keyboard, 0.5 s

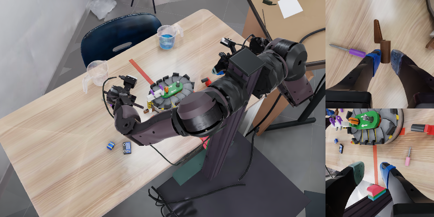R 205 932 754, -71 70 -3, 63 65 42, 22. L -149 1040 689, 5 88 47, 92 14 -36, 14. Camera 1105, 0 85 53, 100 0 0

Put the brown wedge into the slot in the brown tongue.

R> a48 r12 s33 k3 q1 j3 x2 L> d38 r44 s21 i6 e5 l5 x14
